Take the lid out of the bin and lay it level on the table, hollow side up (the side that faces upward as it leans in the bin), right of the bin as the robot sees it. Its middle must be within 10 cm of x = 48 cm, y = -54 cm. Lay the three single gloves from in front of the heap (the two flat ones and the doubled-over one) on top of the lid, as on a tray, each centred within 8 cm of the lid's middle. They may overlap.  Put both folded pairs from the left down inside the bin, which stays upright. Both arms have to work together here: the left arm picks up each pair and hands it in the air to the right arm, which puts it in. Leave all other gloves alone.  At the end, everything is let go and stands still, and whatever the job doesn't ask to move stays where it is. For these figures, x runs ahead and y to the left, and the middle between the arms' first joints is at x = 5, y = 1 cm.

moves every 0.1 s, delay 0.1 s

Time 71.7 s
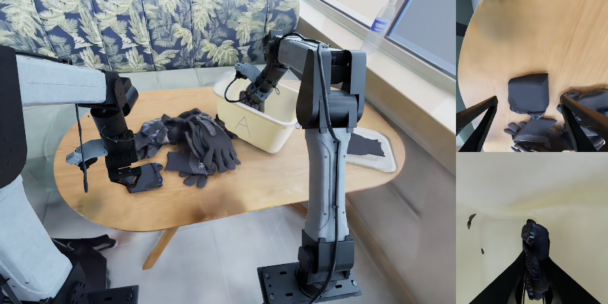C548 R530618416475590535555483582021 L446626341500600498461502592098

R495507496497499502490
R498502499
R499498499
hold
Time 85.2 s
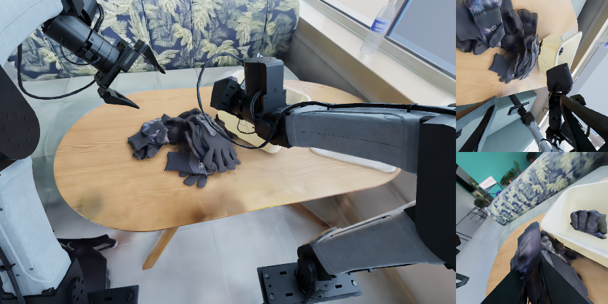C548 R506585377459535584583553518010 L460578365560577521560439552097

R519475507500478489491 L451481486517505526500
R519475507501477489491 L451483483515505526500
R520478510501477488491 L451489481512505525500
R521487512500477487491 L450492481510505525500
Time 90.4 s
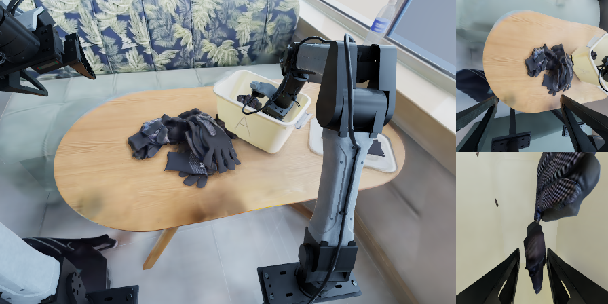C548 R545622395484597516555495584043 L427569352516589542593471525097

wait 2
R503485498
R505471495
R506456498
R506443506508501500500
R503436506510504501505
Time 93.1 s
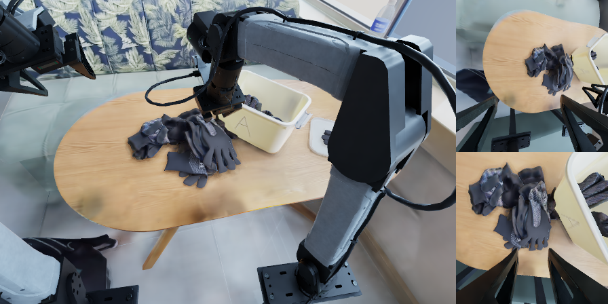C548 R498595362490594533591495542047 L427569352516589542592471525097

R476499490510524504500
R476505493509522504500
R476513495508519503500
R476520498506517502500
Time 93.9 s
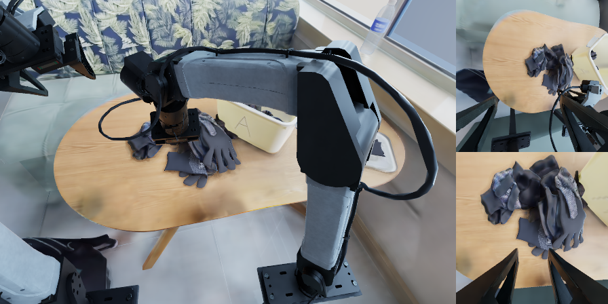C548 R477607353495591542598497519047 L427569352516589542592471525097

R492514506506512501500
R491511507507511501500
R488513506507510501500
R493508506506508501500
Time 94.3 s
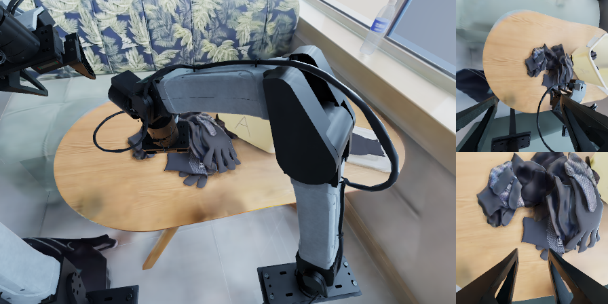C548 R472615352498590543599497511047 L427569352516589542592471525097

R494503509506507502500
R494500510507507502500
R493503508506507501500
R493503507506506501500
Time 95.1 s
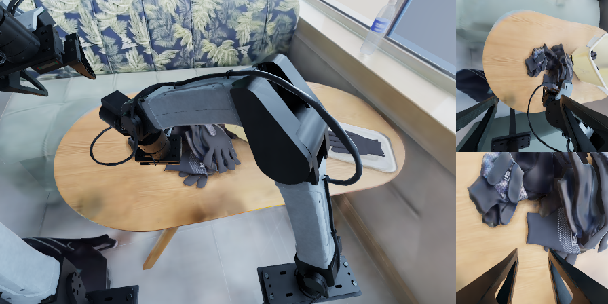C548 R468623350501590543600496506047 L427569352516589542592471525097

R492491512507505503500
R493489512507504503500
R494487513507504503500
R494487513507504503500
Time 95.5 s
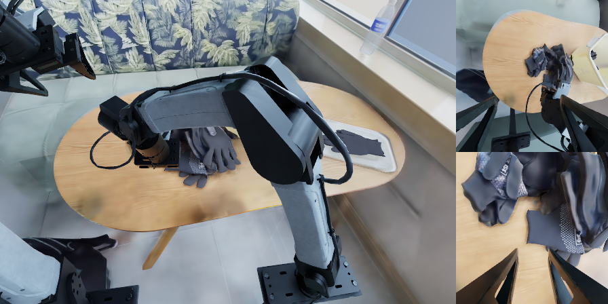C548 R468625350502590543600496505047 L427569352516589542592471525097

R494486513507504503500
R494486513507504503500
R496489510506503502500
R498493507504502501500
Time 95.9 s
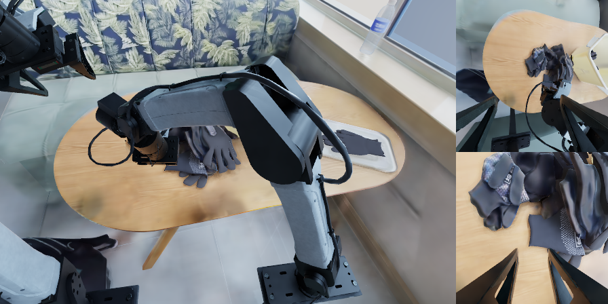C548 R467623352501589546600497503047 L427569352516589542592471525097

R499497503
R499498501
hold
hold
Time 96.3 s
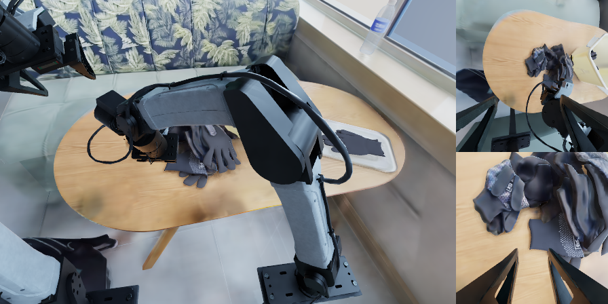C548 R467621353502587549600498501047 L427569352516589542592471525097

hold
R498510504
R498520508
R501520506
R505523505498499497500
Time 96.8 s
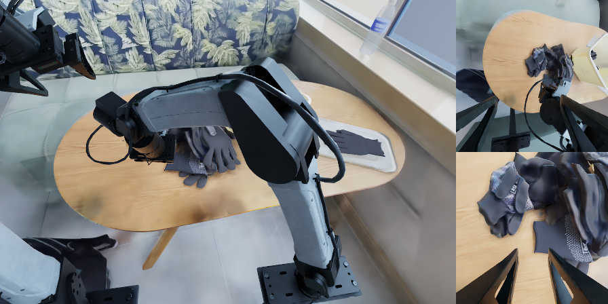C548 R464624354499586550600500501047 L427569352516589542592471525097

R506523505498499497500
R508526505497499497500
R512523503497499496500
R513521502497499496500
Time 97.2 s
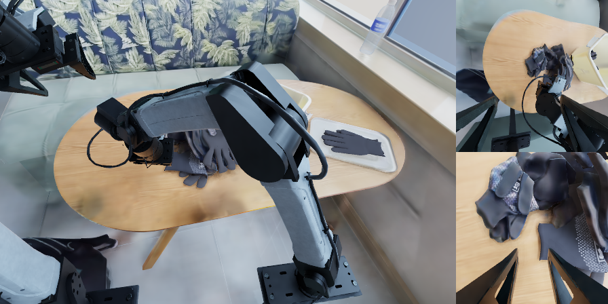C548 R462628356498586551600502501047 L427569352516589542592471525097

R512520501497499496500
R512521500496499495500
R513522500496499495500
R513521500496499496500
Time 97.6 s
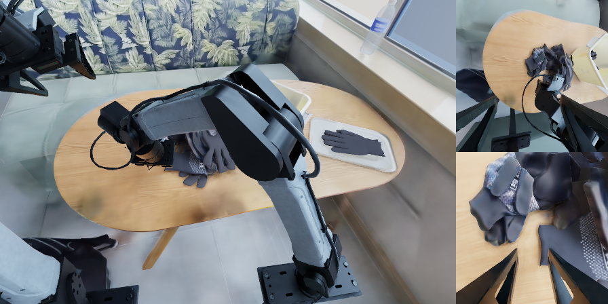C548 R462631357498586551600501501047 L427569352516589542592471525097

R512519501497499496500
R513519499496499496500
R512517498496499496500
R513515498496499496500
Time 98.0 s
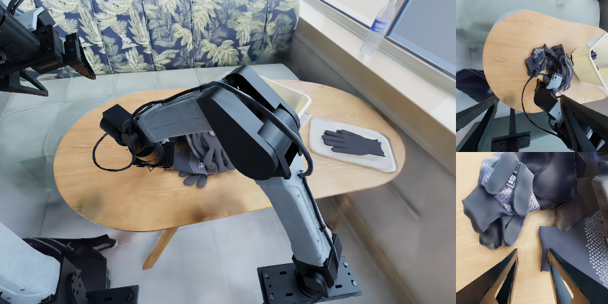C548 R462633358498586551600501501047 L427569352516589542592471525097

R512513498496499497460
R512513498497499497460
R512513497496499496480
R512512496496499496500
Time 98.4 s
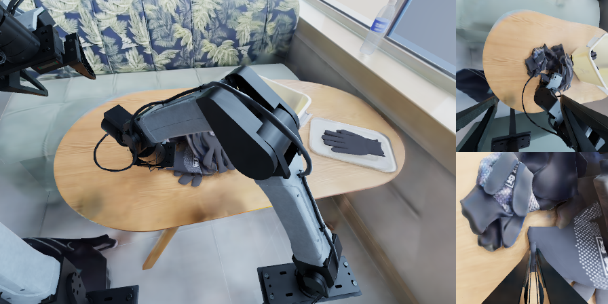C548 R462634359498586552600501501009 L427569352516589542592471525097

R510510497497499497500
R509509496497499497500
R508508496497500498500
R507507496497500498500
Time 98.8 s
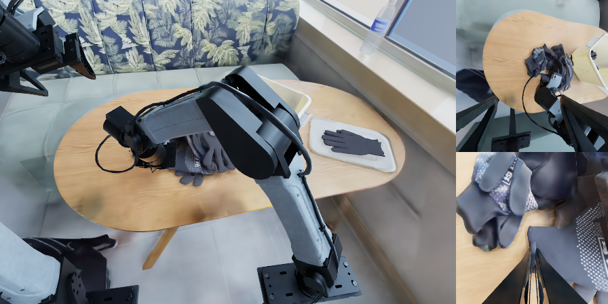C548 R463635359499586551600500502009 L427569352516589542592471525097

R508508496497500498500
R507507496497500498500
R507507496497500498500
R507507496497501498500
R507507497497501498500
R506507497497501499500
R501493481497501499500
R496479465497501499500
R497463457
R491447456501501505500
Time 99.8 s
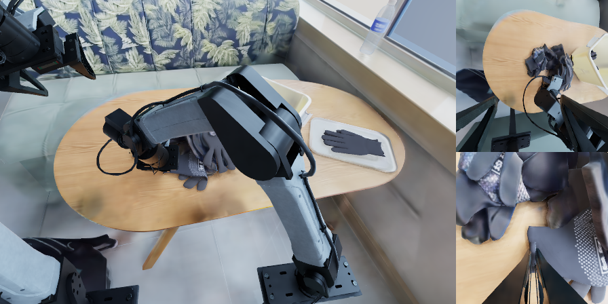C548 R467634353505588548600493502009 L427569352516589542592471525097

R495431466503501509500
R501421475505502511500
R510420480505503510500
R514424480505503509500
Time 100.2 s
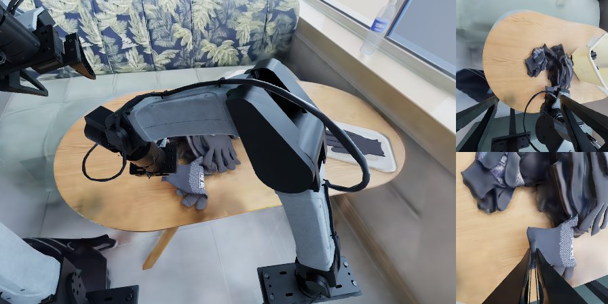C548 R470619341507589545599490503009 L427569352516589542592471525097

R523432484505502509500
R529436488506502510500
R536451494505501509500
R540466498504501507500
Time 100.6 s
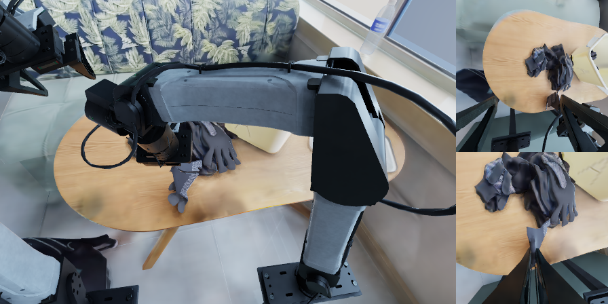C548 R480602335504589546600494502009 L427569352516589542592471525097

R540478502503500504500
R539482504503499503500
R537483504503499504500
R537485505503498504500
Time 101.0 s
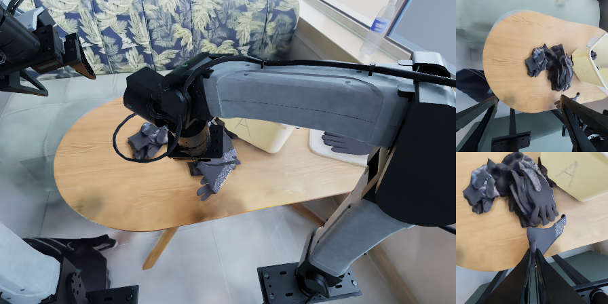C548 R495598335505588546600494500009 L427569352516589542592471525097

R537485505503498504500
R538486505503497504500
R536487504503497504500
R537487504503497503500
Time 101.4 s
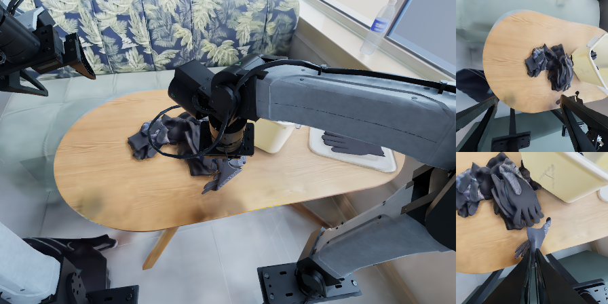C548 R509597337504588546600496499009 L427569352516589542592471525097

R537488504503496503500
R536488505503496503500
R535489504503495503500
R535489504503495502500
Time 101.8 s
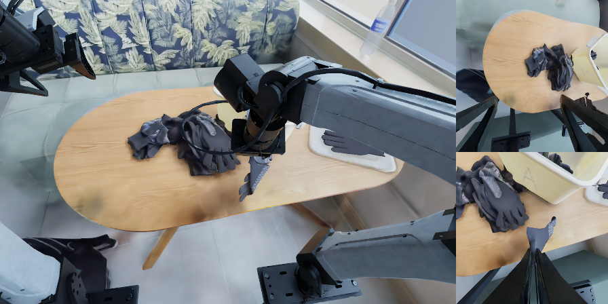C548 R524596339504589546600497497009 L427569352516589542592471525097

R534490504503494502500
R534490504503494502500
R534490505503493502500
R533490505503493502500
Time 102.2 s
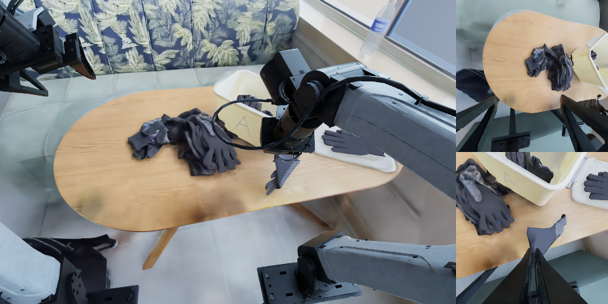C548 R539595340504589546600498495009 L427569352516589542592471525097

R532490506504492502500
R532490507504492502500
R530490508504491501500
R530490510504491501500
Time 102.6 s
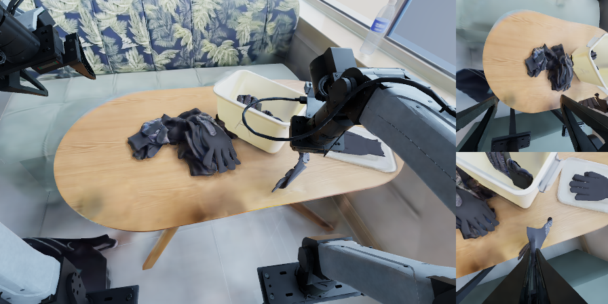C548 R554595342504589545600498494009 L427569352516589542592471525097

R530490512504491501500
R529489514504491501500
R529485518506492501500
R531481523508494500500
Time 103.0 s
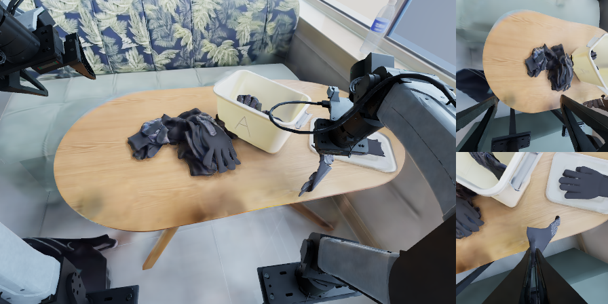C548 R567598343503591541600500494009 L427569352516589542592471525097

R532480524509496500500
R533480524508497499500
R534480525508498499500
R534480526508498498500
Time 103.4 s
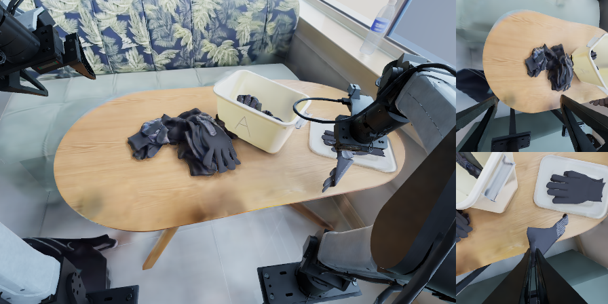C548 R579598347502591542600501493009 L427569352516589542592471525097

R535481527508499498500
R536481528508500498500
R536481528507500498500
R536481528507500498500
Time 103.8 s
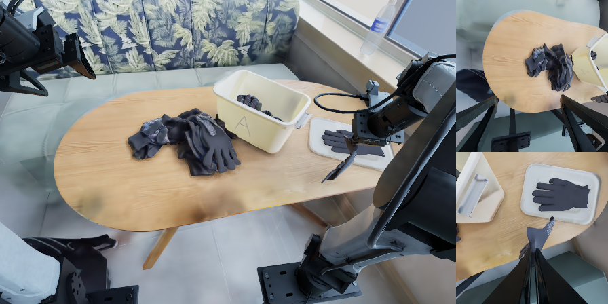C548 R592598353503591542599502490009 L427569352516589542592471525097

R537481529507501498500
R537481528507501498500
R538481529507502498500
R539481529507502497500
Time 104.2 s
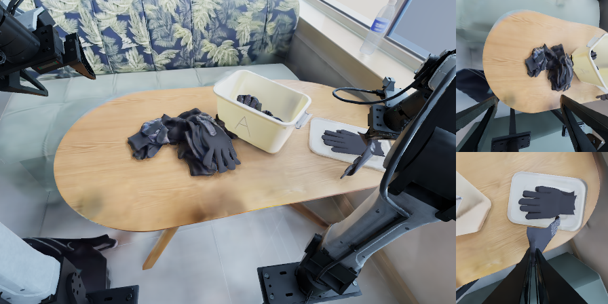C548 R604599360504591542599502486009 L427569352516589542592471525097

R538482528507502497500
R537484528506502498500
R537485530506502498500
R535487529505503498500
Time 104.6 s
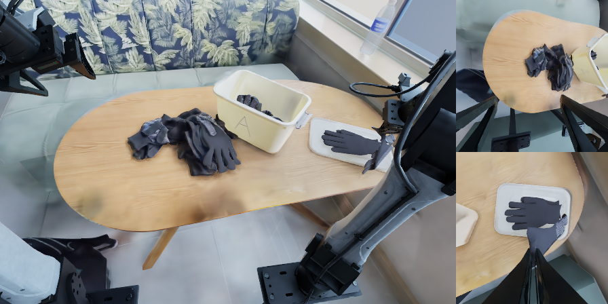C548 R617599367507590543598502481009 L427569352516589542592471525097

R524497532505502498500
R515505534505501498500
R509508534505501498500
R500511534504501499500
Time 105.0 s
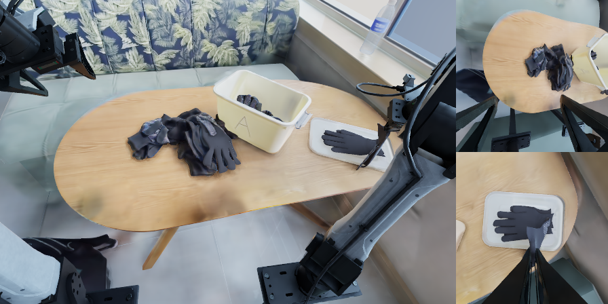C548 R626604374508590544598502479009 L427569352516589542592471525097

R491512536504501498500
R487514535504501498500
R484519532503502499500
R482527527
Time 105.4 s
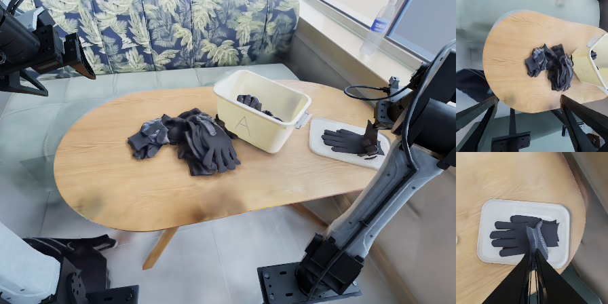C548 R625611384509588547598500480009 L427569352516589542592471525097

R483527525
R487518519
R489513517
R492509517
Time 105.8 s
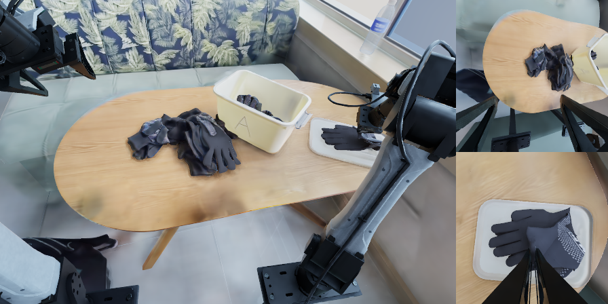C548 R620620390508589546598501480009 L427569352516589542592471525097

R491509517
R490510514
R491507513
R492504512
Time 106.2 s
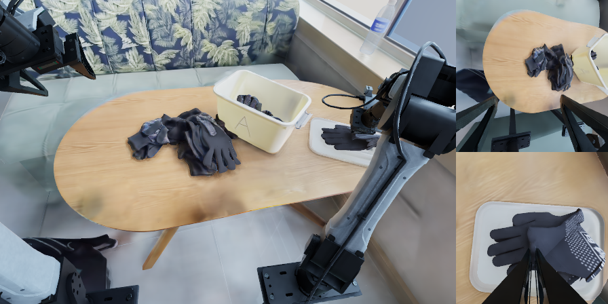C548 R618625393509588546598501479009 L427569352516589542592471525097

R493503512
R493503512
R493503512
R493503511
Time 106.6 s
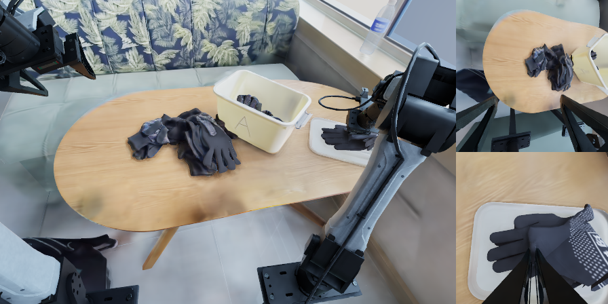C548 R617627395509589546598501479009 L427569352516589542592471525097

R495500510
R495498508
R496496508
R496496508
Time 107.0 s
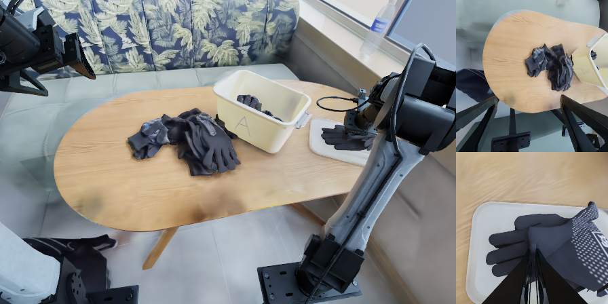C548 R617629396509589545598501479009 L427569352516589542592471525097

R496496508
R496496508
R497496506
R499496504
R501496503
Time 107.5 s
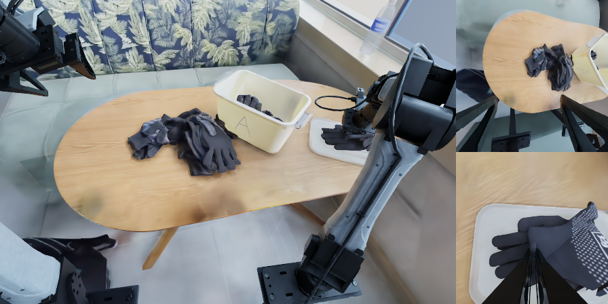C548 R616629397509588546598501479009 L427569352516589542592471525097

R501496503
R501496503
R501496503
R501497502
R501497502
R501497502
R501497502
R501498501
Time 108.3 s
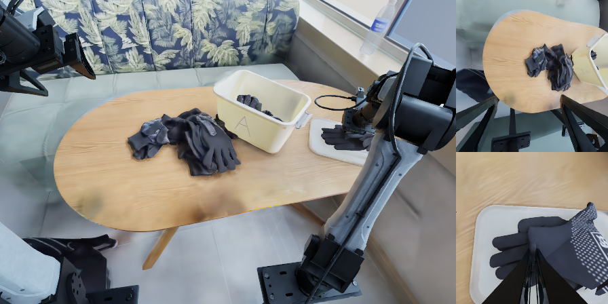C548 R616628397509588546598501478009 L427569352516589542592471525097

R500499500
hold
hold
R500500500500499500525
R500500500500499500525
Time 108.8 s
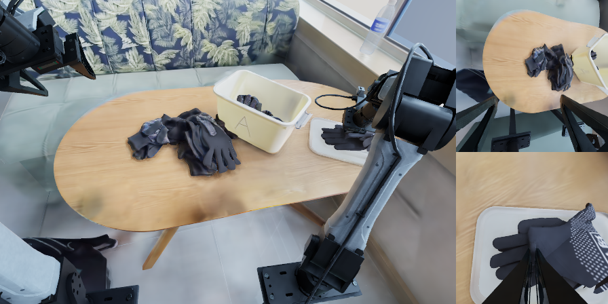C548 R616628398509588547598501478014 L427569352516589542592471525097

R500500500500499500514
hold
hold
hold
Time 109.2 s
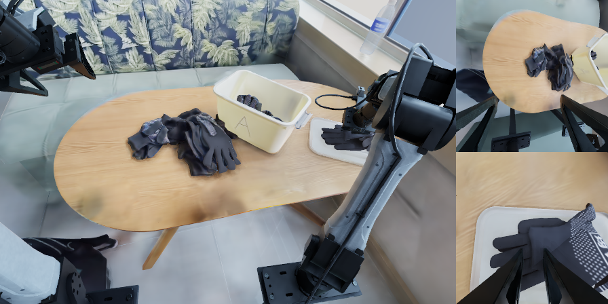C548 R616628398509588547598501478032 L427569352516589542592471525097

hold
hold
R500487497
R500474495
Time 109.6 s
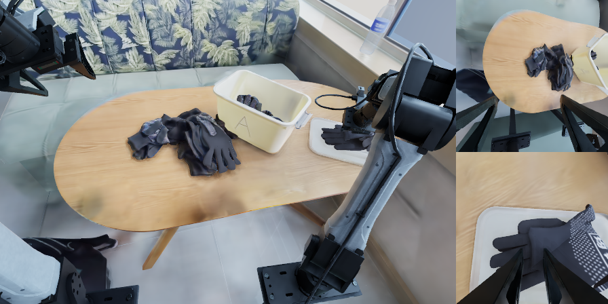C548 R616628397509588546598501479032 L427569352516589542592471525097

R501462494
R502451494503501498500
R501443492505501497500
R500438490506501497500
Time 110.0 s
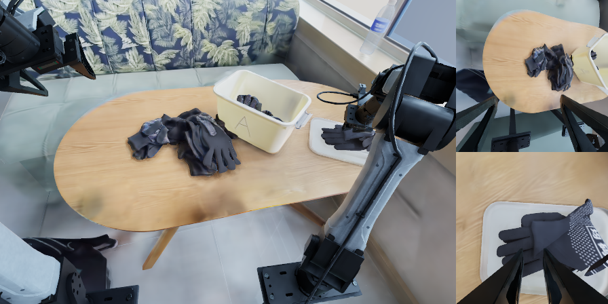C548 R614623395507591542598502479032 L427569352516589542592471525097

R499439485506500497500
R498444481505500497500
R498447479505501498500
R497449478505501498500
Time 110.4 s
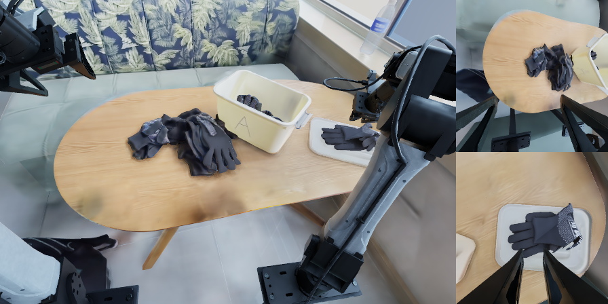C548 R613609390508590543598501480032 L427569352516589542592471525097

R496449478505501498500
R495449478505500498500
R495449478505500498500
R495450478505500498500
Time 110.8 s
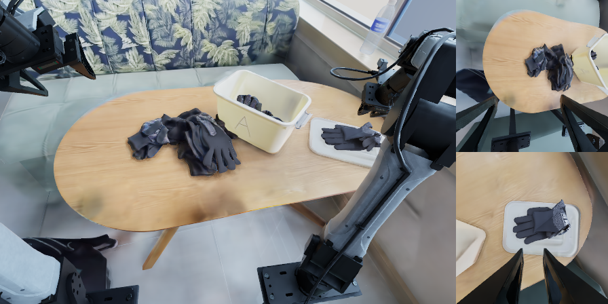C548 R611597383508590543598501479032 L427569352516589542592471525097

R497462485505500499500
R499473492506500499500
R499483495504500500500
R498487495503500500500
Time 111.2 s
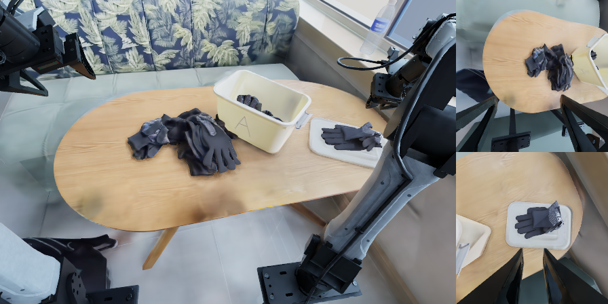C548 R610589380509589544598500479032 L427569352516589542592471525097

R498487496504500500500
R498487496504500500500
R498488496503500500500
R498493497
